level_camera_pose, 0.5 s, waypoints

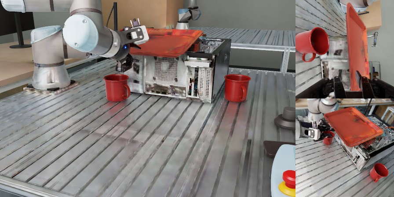R -40 173 918, 38 32 87, 19 -94 27, 37. Camera 352, 0 34 94, 100 0 0
R490543480538532587519406527037

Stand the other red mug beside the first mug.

R529547463542550575570429508036
